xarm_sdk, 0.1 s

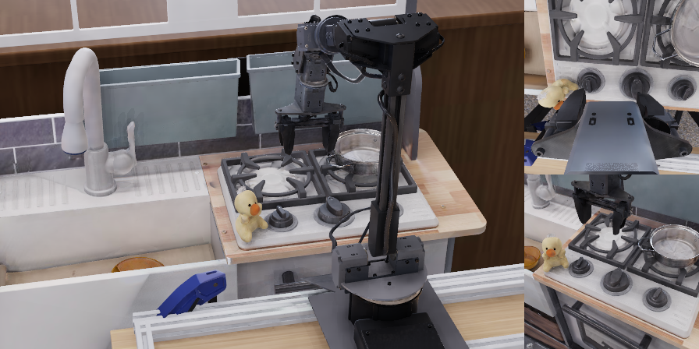R 270 32 116, 0 6 -100, 8 -99 -6, 53. Camera -904 301 830, 83 -14 -54, -17 -99 0
arm.set_servo_cartesian([269.8, 31.7, 115.5, -176.4, -0.3, 4.6])
arm.set_gripper_position(797)

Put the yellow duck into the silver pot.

arm.set_servo_cartesian([256.4, 67.7, 120.7, -177.5, -1.0, 10.4])
arm.set_gripper_position(847)
